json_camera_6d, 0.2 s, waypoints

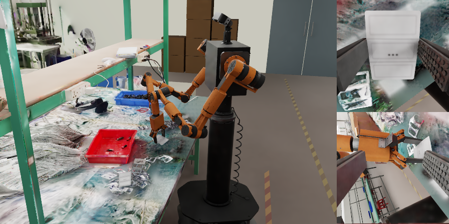R -97 -21 1981, 13 73 -67, -7 68 73, 70. L -54 166 1938, 8 78 62, 68 -50 54, 60. Camera 899, 0 -94 -34
{"right": {"position": [-0.097, -0.021, 1.981], "rotation": [-0.989, 0.052, -0.141, -0.069, 0.680, 0.730], "gripper": 0.070}, "left": {"position": [-0.054, 0.166, 1.938], "rotation": [-0.732, -0.375, 0.569, 0.677, -0.498, 0.542], "gripper": 0.060}}

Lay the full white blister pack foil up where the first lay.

{"right": {"position": [-0.097, -0.021, 1.981], "rotation": [-0.989, 0.052, -0.140, -0.068, 0.681, 0.729], "gripper": 0.073}, "left": {"position": [-0.054, 0.178, 1.943], "rotation": [-0.663, -0.350, 0.662, 0.747, -0.373, 0.551], "gripper": 0.057}}
